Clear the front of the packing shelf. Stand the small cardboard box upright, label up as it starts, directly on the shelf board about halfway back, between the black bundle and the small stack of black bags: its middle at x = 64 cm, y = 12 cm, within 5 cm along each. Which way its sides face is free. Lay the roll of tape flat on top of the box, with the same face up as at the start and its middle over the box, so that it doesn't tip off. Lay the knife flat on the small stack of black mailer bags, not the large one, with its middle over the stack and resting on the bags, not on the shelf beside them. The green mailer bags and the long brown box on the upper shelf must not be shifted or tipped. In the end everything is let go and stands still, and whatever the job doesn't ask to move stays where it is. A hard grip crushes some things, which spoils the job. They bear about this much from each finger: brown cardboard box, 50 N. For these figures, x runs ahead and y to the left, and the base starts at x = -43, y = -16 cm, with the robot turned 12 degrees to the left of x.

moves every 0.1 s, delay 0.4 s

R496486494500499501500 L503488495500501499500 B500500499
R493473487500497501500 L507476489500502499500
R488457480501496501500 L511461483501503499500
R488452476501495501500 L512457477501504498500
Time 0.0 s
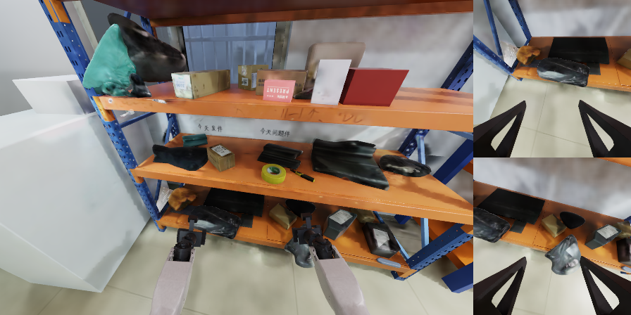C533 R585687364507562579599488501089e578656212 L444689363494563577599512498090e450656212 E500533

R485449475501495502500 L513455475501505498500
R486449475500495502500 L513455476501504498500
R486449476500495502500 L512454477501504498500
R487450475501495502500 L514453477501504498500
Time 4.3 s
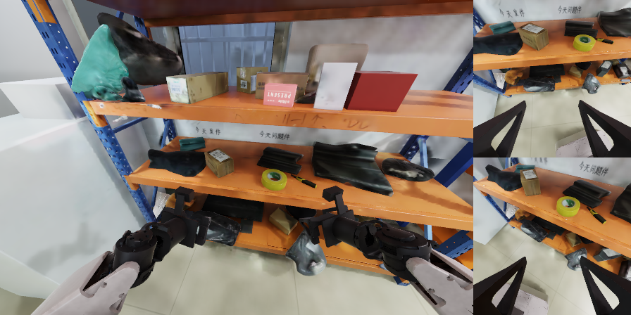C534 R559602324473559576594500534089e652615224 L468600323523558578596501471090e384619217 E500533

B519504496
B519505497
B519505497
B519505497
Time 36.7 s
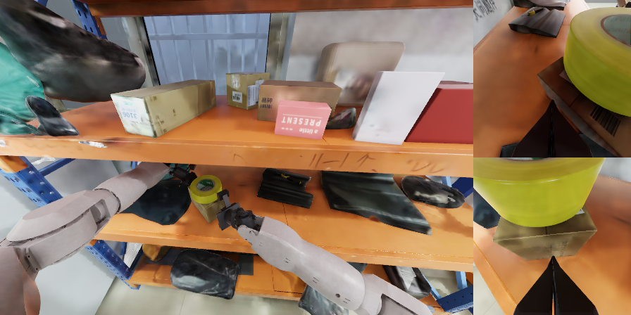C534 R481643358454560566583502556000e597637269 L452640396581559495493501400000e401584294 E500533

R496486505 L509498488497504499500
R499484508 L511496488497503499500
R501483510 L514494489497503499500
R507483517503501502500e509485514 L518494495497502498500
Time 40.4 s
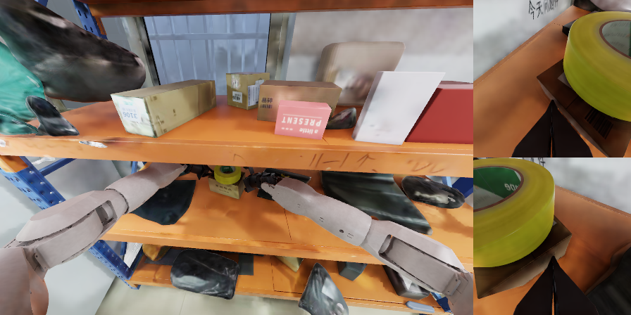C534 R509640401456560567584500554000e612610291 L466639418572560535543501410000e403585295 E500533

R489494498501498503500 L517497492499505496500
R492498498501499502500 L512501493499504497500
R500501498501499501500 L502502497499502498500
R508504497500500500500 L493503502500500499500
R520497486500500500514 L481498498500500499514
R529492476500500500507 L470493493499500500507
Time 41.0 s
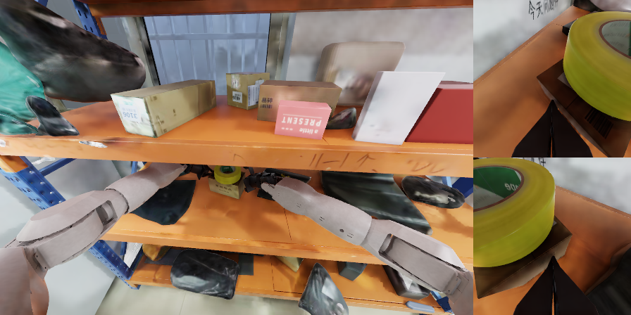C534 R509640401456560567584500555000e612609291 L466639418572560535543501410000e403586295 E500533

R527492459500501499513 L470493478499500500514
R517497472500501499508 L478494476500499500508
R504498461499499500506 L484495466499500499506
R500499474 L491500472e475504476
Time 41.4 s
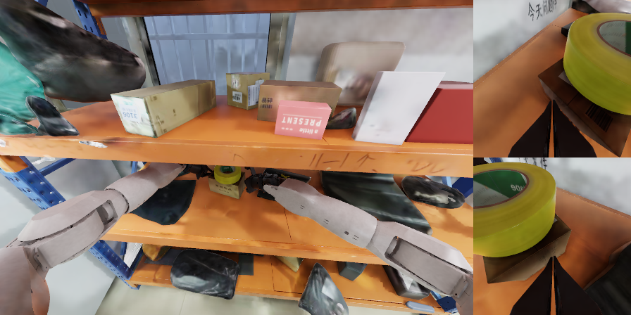C534 R512637396454558567583501556007e617609288 L463638417574559533541500409009e401585293 E500533

R499495467499498501526 L491499466500501498526e473506471
R508493467499500500526 L486498463501499496526
R508486464500500500540 L486497459501501494540
R507489467500499499532 L483496467502500493531
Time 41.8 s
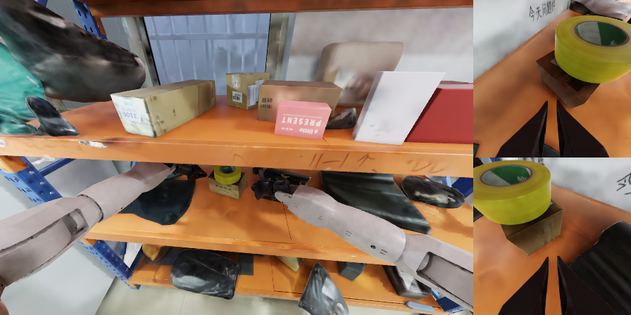C534 R517635383455558568583501555014e627610280 L456633407574558534541500409015e389583284 E500533

R504491473499499499538 L487494475502499493538
R504491478499500500524 L492493477502500494523
R502494489500500500511 L497499486501500497511
R501499495e504494500 L499502493
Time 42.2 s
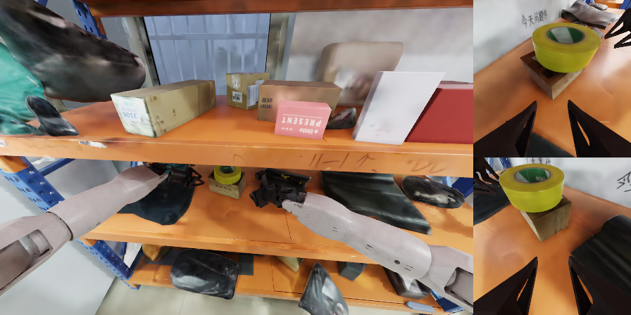C534 R520632371455558568583501555066e633609274 L452631394578551536542501409067e380584273 E500533

Re502495502 L501501498
hold
R500496502 L501501499
R500496502
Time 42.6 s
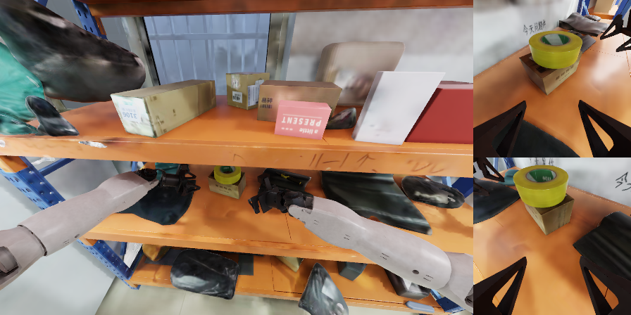C534 R521630366455559567583501555088e636609272 L450629389580547537542501409089e375584266 E500533

R499498500
hold
hold
hold
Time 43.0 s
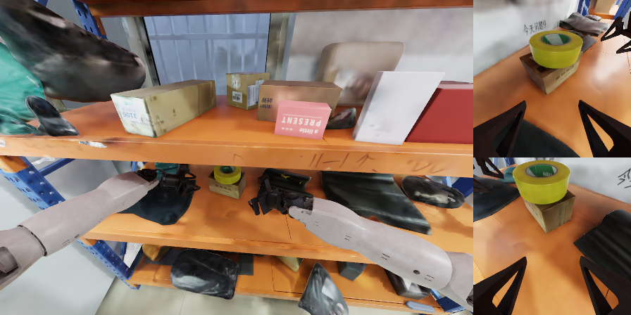C534 R521631365455559567583501556088e637608272 L450629389580547538542501409089e375584266 E500533

hold
hold
hold
hold
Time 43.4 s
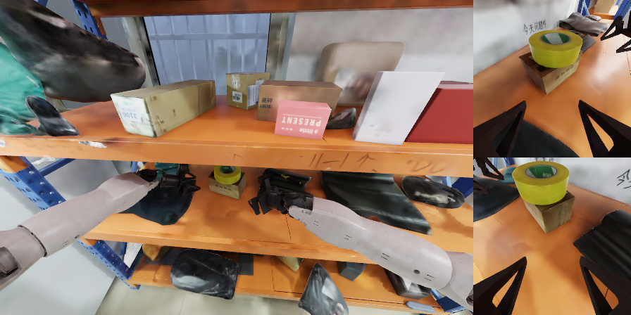C534 R521630365455559567583501555088e637608272 L450629389580546537542501409089e375584266 E500533

hold
hold
hold
hold
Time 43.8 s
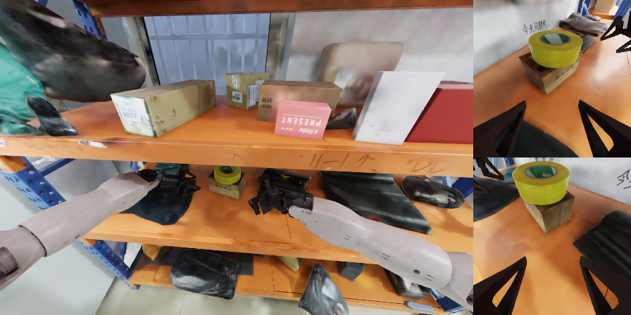C534 R521630365455559567583501555088e637608272 L450629389580546537542501409089e375584266 E500533

hold
hold
hold
hold
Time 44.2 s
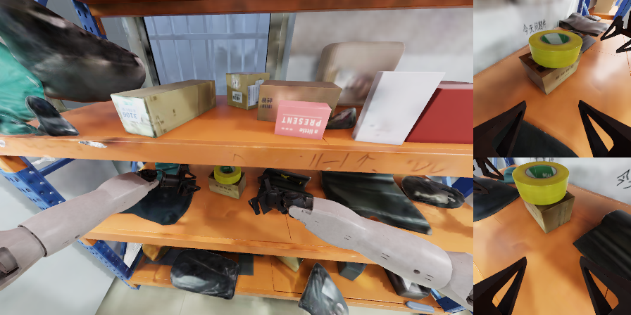C534 R521630365455559567583501555088e637608272 L450629389580546537542501409089e375584266 E500533

done
